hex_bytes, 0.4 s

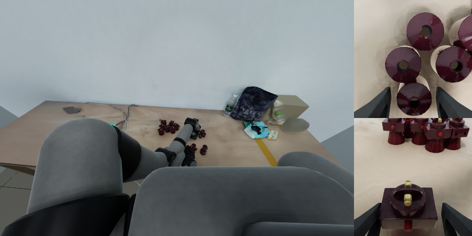R 24 665 332, -51 28 81, 85 0 53, 58. L 112 682 462, 14 94 30, 91 0 -41, 44. Base. Camera 702, 0 72 69, 100 0 0

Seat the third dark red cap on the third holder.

7C87E07EB7E494282A5CB80A80B7FA7FC808801BD9800800800
